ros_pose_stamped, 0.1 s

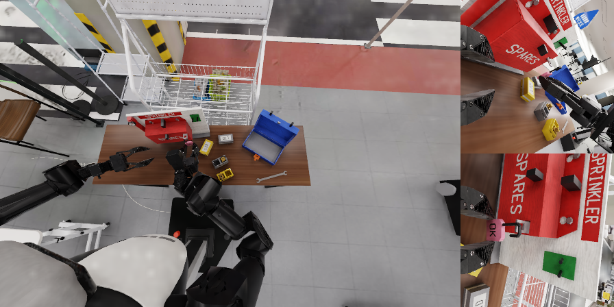R 460 -48 166, 84 14 -53, 22 -97 9, 33. L 416 150 149, 39 -88 -26, -87 -26 -41, 43. Camera 240 -253 854, 26 0 -97, 2 -100 0
right_pose: {position: {x: 0.4598, y: -0.0478, z: 0.1663}, orientation: {x: -0.866, y: -0.120, z: -0.486, w: 0.015}}
right_gripper: {position: 0.0330}
left_pose: {position: {x: 0.4158, y: 0.1495, z: 0.1490}, orientation: {x: 0.553, y: -0.569, z: 0.570, w: 0.212}}
left_gripper: {position: 0.0426}

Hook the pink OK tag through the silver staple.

right_pose: {position: {x: 0.4589, y: -0.0378, z: 0.1687}, orientation: {x: -0.866, y: -0.094, z: -0.491, w: 0.025}}
right_gripper: {position: 0.0000}
left_pose: {position: {x: 0.4159, y: 0.1496, z: 0.1490}, orientation: {x: 0.553, y: -0.569, z: 0.570, w: 0.213}}
left_gripper: {position: 0.0429}
